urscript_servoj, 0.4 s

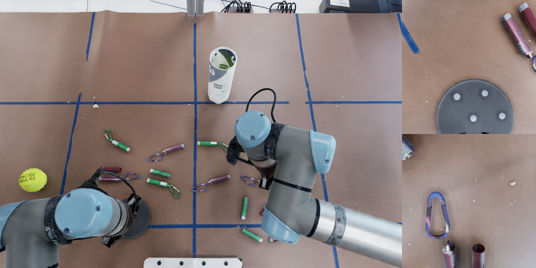R joints 26 -59 99 -113 107 -3, 339 -250 20, -17 -39 -90, 92 -40 1, 14. L joints -12 -109 -116 -91 -98 -142, 218 169 51, 0 0 -100, 86 -51 0, 22. Camera 186 -20 795, 35 -1 -94, -2 -100 1
servoj([0.4481, -1.0341, 1.7200, -1.9799, 1.8702, -0.0473]) # right
rq_move(214) # right
servoj([-0.2079, -1.8953, -2.0174, -1.5945, -1.7079, -2.4717]) # left
rq_move(190) # left

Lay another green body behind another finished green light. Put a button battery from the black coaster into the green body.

servoj([0.4656, -1.0306, 1.7935, -2.0619, 1.8747, -0.0639]) # right
rq_move(212) # right
